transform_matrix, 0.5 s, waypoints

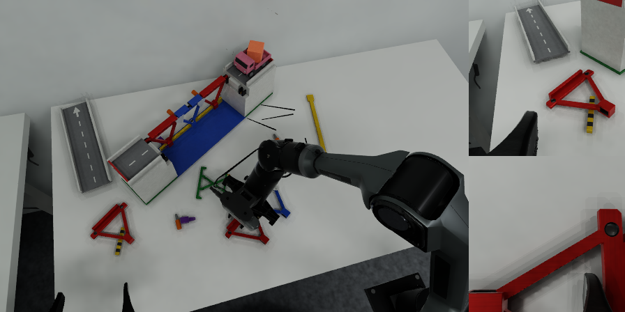R 272 -2 12, -27 44 -86, 83 56 3, 31. L 174 285 144, 93 -5 -36, -11 -98 -16, 100. Camera 98 54 740, 41 -11 -90, -26 -97 0
right matrix: -0.492 0.828 -0.268 0.272 0.704 0.560 0.436 -0.002 0.512 0.026 -0.859 0.012; gripper: 0.031
left matrix: 0.350 -0.111 0.930 0.174 -0.186 -0.981 -0.048 0.285 0.918 -0.156 -0.364 0.144; gripper: 0.100

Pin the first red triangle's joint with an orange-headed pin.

right matrix: -0.488 0.828 -0.276 0.280 0.708 0.561 0.429 -0.010 0.510 0.014 -0.860 0.055; gripper: 0.033
left matrix: 0.350 -0.111 0.930 0.174 -0.185 -0.982 -0.048 0.285 0.918 -0.156 -0.364 0.144
